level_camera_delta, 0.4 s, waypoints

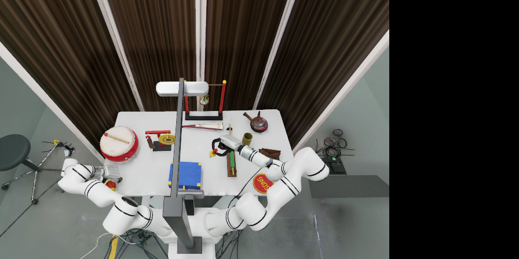R 83 1008 495, -81 50 -32, -46 -19 87, 16, tips -8 97 111, -26 113 143, -23 74 84, -38 78 71, -54 82 61. L -517 1262 416, -30 87 -39, 79 46 41, 75, tips -3 82 132, 10 143 151, 15 79 82, 32 81 74, 49 84 68. Camera 1309, -2 85 53, 100 2 0

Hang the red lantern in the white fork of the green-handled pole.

R500500500500500500484t500500500i500500500 L496516493500500500462t500502498i501490500
